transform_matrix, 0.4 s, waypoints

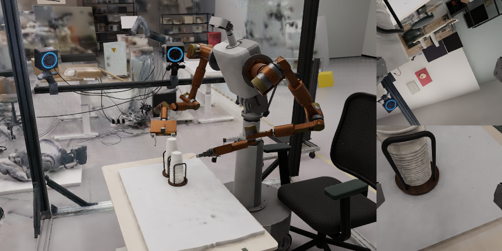R 358 -128 157, 27 76 -59, 94 -34 -1, 84. L 259 211 211, 98 -12 -17, 18 88 45, 84. Camera 874 1743 976, -32 -88 -34, -94 34 0
right matrix: 0.207 0.941 0.267 0.358 0.557 -0.338 0.759 -0.128 0.804 -0.008 -0.594 0.157; gripper: 0.084
left matrix: -0.094 0.180 0.979 0.259 0.467 0.876 -0.116 0.211 -0.879 0.447 -0.167 0.211; gripper: 0.084

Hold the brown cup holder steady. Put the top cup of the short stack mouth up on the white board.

right matrix: 0.006 1.000 0.005 0.347 0.452 -0.007 0.892 -0.098 0.892 -0.003 -0.452 0.140
left matrix: -0.212 0.016 0.977 0.252 0.002 1.000 -0.016 0.117 -0.977 -0.002 -0.212 0.197
